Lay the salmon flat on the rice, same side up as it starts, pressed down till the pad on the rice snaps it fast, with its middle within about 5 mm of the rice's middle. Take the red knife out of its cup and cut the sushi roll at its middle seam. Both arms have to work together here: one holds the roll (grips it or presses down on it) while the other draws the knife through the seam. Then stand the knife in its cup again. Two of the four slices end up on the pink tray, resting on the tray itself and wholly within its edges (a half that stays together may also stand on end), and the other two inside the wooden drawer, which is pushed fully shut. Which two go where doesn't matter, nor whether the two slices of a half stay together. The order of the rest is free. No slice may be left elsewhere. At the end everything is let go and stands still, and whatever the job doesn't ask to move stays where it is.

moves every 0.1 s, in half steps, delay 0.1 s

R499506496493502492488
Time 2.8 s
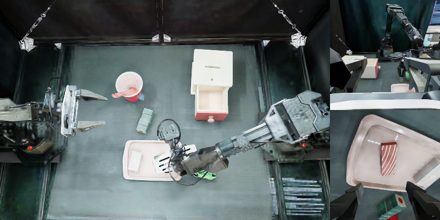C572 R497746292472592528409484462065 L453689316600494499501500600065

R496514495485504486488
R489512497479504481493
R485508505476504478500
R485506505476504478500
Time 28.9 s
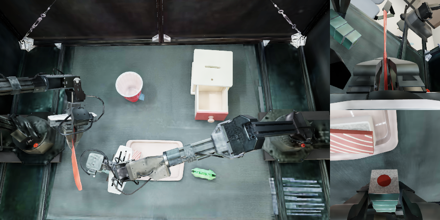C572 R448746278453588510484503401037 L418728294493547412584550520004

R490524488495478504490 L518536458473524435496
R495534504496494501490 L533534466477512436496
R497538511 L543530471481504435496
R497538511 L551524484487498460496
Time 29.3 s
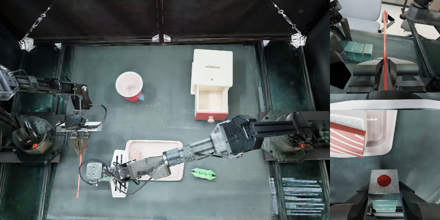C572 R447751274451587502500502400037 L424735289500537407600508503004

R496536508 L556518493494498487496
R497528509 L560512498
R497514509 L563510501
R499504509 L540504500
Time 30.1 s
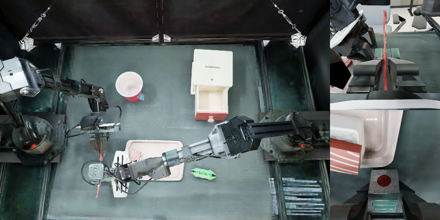C572 R447756274450587501501502400037 L439739289505533406600496504004

R501504508 L494496495
R501504508 L494498495
R501504510 L494496495
R501506510 L495496497
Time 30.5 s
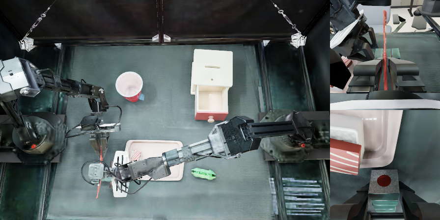C572 R446756274450586501500501400037 L439739289505533406600497504004

R501502508 L497496499
R501504508
R501504508
R501502508
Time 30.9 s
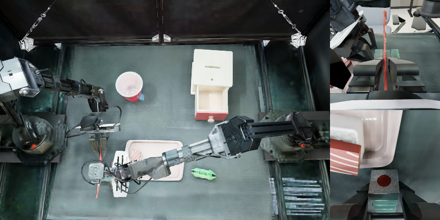C572 R446756274450586501500501400037 L439739288505533406600497504004

R502504508
R501502508
R501502508 L499506498
R501502508 L501514496502500499496
R500502506 L503518495504500499496
R499500509 L504522492
R500500506 L505522496
R500504506 L506518498
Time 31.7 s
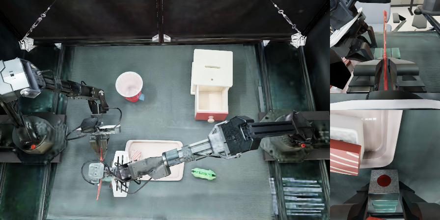C572 R446756274450586501500501400037 L439741287505534406600497504004

R500502506 L506518500
R500500506 L509518501
R497500505 L511516503
R499502504 L511516503
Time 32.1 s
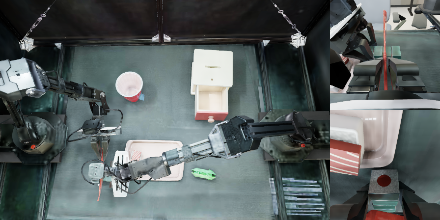C572 R446756275450586501500501400037 L440744287505534406600498504004

R499502504 L511516503
R500502506 L514518504
R499502504 L511514503
R499502504 L508512504
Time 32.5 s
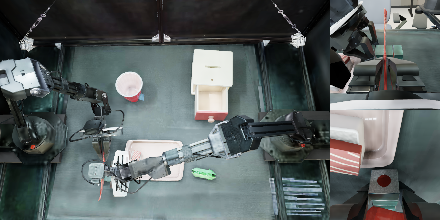C572 R446756275450586501500501400037 L441745287505533406600498504005

R501502504 L509510503
R499500504 L508510504
L508512504
R499502504 L505512503
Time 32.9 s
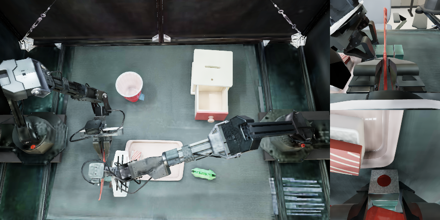C572 R446756275450586501500501400037 L441745287505533406600498504005

L505508503
R499502504 L504508501
R499502504 L505506503
hold
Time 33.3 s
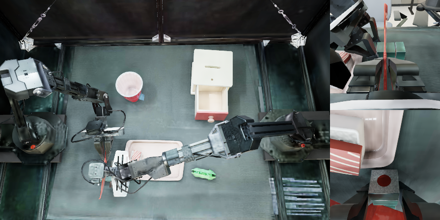C572 R446756275450586501500501400037 L442746287505534406600497504004

R499502504
hold
R501504502
R499502504
R499502504 L497502499504502501496
R499502504 L497508497508500499496
R499502504 L494510495511500501496
R499502504 L494512494511498503496
L496508493509500501496
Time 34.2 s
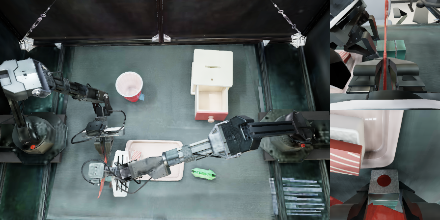C572 R447756275450587501500501400037 L442747287504538408600496503005

L494504494
R499502504 L497498497
R499504504 L495496497
L494496495
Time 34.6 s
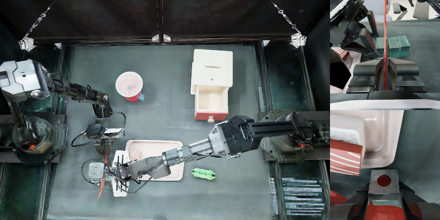C572 R447756275450587501500501400037 L442749287504541409600496502005

R499502504 L492494496
L493496498
R501504502 L497498499
hold
